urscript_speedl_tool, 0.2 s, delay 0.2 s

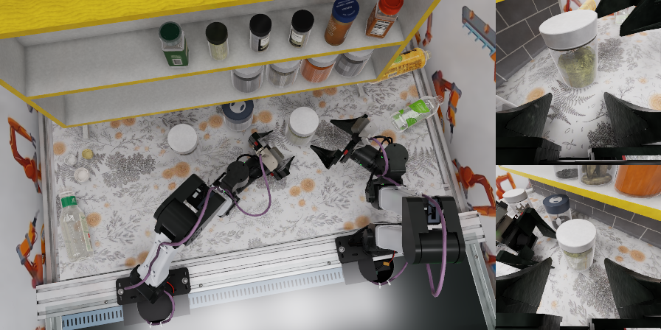R 211 1021 317, -79 6 61, 61 8 79, 92. L 100 1100 309, 75 5 65, 64 16 -75, 94. Camera 1130, 0 98 22, 100 0 0

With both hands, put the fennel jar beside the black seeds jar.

speedl(in_tool([-0.002, -0.004, 0.003, 0.00, 0.00, 0.00]), a=5) # right
rq_move(10) # right
speedl(in_tool([-0.003, 0.002, -0.001, 0.00, 0.01, 0.03]), a=5) # left
rq_move(3) # left
